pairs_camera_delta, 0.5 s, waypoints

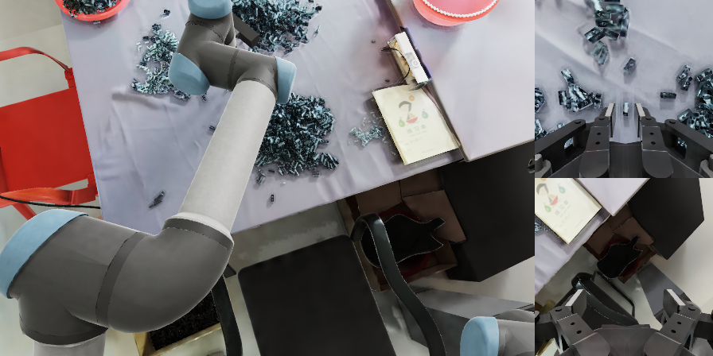R 472 1 549, 2 27 96, 90 42 -13, 85. L -104 -249 889, 0 24 97, 73 66 -17, 22. Camera 834, 0 -24 -97

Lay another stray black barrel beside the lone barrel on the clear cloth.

L: position x=+0 y=+4 z=+11 rotation rx=-0.1 ry=-0.2 rz=-0.6 grip=+1
